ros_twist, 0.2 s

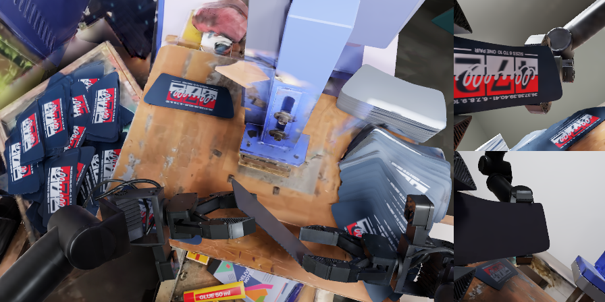R 251 -90 149, -7 100 -4, 59 1 -80, 86. L 291 -6 180, 25 -96 15, 60 2 -80, 88. Camera 171 25 841, 31 7 -95, 23 -97 0

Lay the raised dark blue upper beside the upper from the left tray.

right_twist: {linear: {x: 0.000, y: 0.000, z: 0.000}, angular: {x: 0.00, y: 0.00, z: 0.00}}
right_gripper: {position: 0.103}
left_twist: {linear: {x: -0.003, y: -0.001, z: 0.002}, angular: {x: 0.00, y: 0.00, z: 0.00}}
left_gripper: {position: 0.075}
